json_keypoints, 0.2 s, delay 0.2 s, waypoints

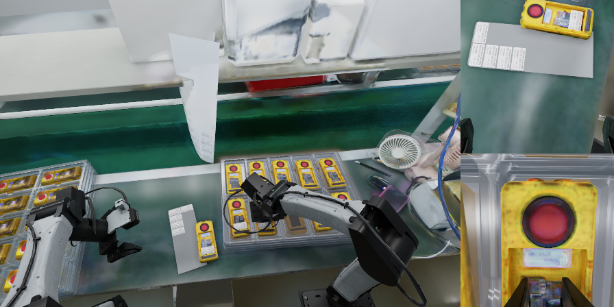R 273 -135 70, 31 1 -95, 1 -100 0, 23. L 205 267 167, 19 -58 -79, -95 -32 1, 94. Camera -104 -10 847, 65 -4 -76, -9 -100 -3
{"right": {"points": [235.0, -135.9, 184.1, 272.4, -113.4, 70.2, 272.8, -156.8, 70.1]}, "left": {"points": [183.2, 336.5, 262.1, 151.5, 248.6, 167.8, 259.4, 284.8, 166.4]}}

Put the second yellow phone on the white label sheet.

{"right": {"points": [236.4, -133.7, 181.9, 275.3, -110.0, 68.1, 274.6, -160.4, 68.5]}, "left": {"points": [182.7, 337.1, 261.2, 150.6, 248.4, 167.4, 259.3, 284.6, 166.0]}}
